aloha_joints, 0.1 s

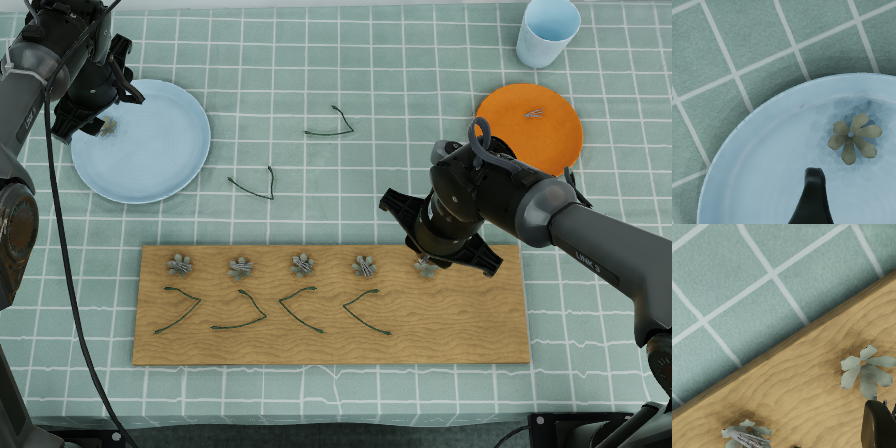R joints 36 98 -55 2 52 64, 236 -126 72, 0 0 -100, -59 -80 0, 6. L joints -7 122 -91 11 62 -78, 433 278 70, 10 18 -98, 89 -46 1, 43. Camera -2 10 847, 34 -3 -94, -3 -100 2
[-0.117, 2.129, -1.591, 0.197, 1.074, -1.359, 0.44, 0.625, 1.717, -0.962, 0.043, 0.912, 1.124, 0.06]

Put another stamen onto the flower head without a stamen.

[-0.117, 2.129, -1.591, 0.197, 1.074, -1.359, 0.44, 0.635, 1.700, -0.971, 0.042, 0.936, 1.112, 0.00]
